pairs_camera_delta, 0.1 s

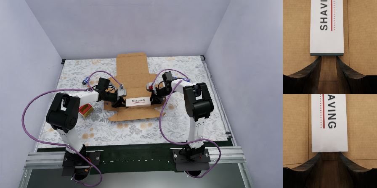R 64 50 1014, -80 39 46, -7 -82 57, 27. L -113 62 1000, 83 22 51, 10 85 -52, 26. Camera 913, -1 -53 -85

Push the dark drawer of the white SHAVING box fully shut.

R: position x=-7 y=-1 z=-2 rotation rx=+1.0 ry=-1.0 rz=-0.6 grip=-1 | L: position x=+4 y=-1 z=+3 rotation rx=+0.9 ry=-0.3 rz=-0.4 grip=-1
